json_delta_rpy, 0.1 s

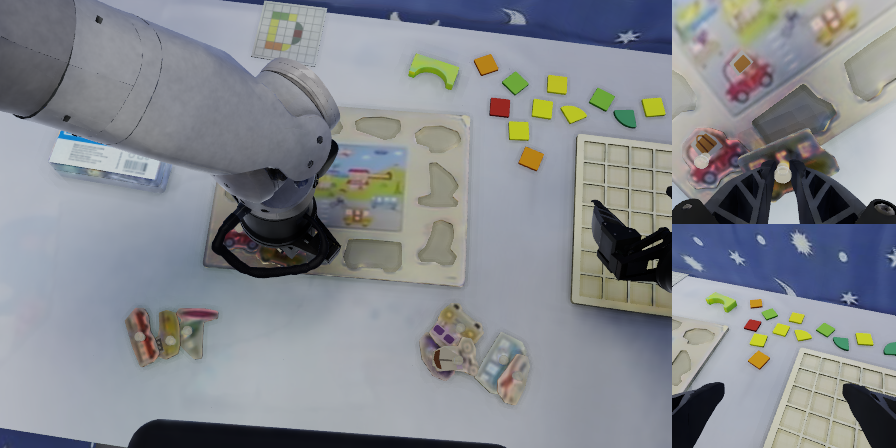R 353 -297 132, 77 24 -59, 27 -96 -3, 82. L 311 76 54, -6 0 -100, -57 -82 3, 10. Camera 81 -4 794, 33 2 -94, 7 -100 0

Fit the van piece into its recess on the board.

{"left": {"position": {"x": 1.1, "y": -1.0, "z": -0.2}, "rotation": {"roll": -0.1, "pitch": -0.2, "yaw": 1.1}, "grip": 0.00}}
